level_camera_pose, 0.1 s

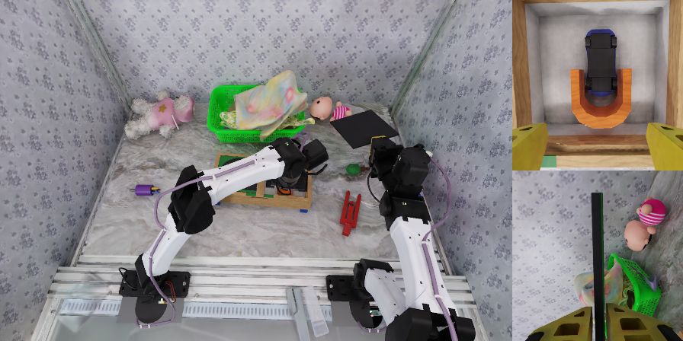R 326 593 497, 0 20 98, 14 97 -20, 6. L 88 749 454, 2 94 33, 99 2 -12, 67. Camera 869, -1 83 56, 100 1 0
R582648374500520598514597480006 L522687363502594533599502488067

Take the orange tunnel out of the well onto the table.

R582648374500520598514597480000 L523693366504594534599500488068
